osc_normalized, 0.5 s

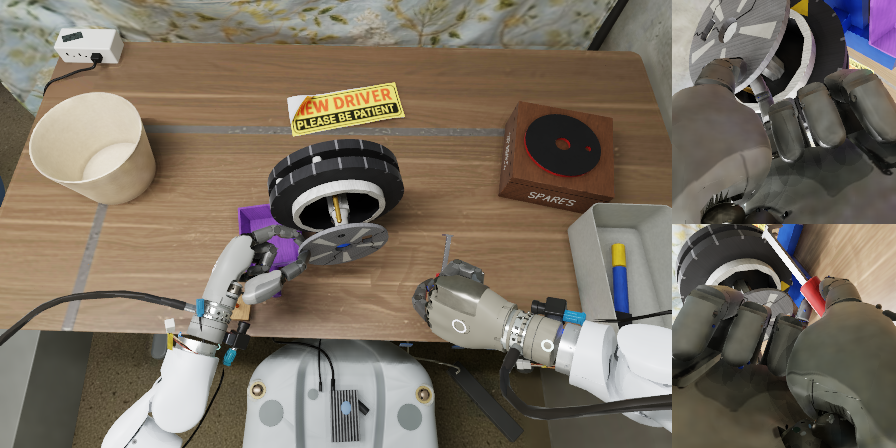R 353 -160 167, 74 -6 -67, -15 -99 -8, 17, tips -33 -159 232, -31 -185 232, -9 -152 134, 12 -153 130, 32 -156 123. L 411 54 182, 31 -90 -32, 94 33 -2, 5, tips -47 160 223, -48 174 224, -23 155 128, -2 156 126, 18 165 120. Camera 163 4 823, 41 0 -91, 0 -100 0

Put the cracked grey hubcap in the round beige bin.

[0.000, 0.000, 0.000, 0.000, 0.000, 0.000, 1.00, 0.000, 0.000, 0.000, 0.000, 0.000, 0.000, 0.000, 0.000, 0.000, 0.000, 0.000, 0.000, 0.000, 0.000, 0.000, 0.002, 0.001, 0.003, 0.000, 0.000, 0.000, 1.00, 0.000, 0.000, 0.000, 0.000, 0.000, 0.000, 0.000, 0.000, 0.000, 0.000, 0.000, 0.000, 0.000, 0.000, 0.000]
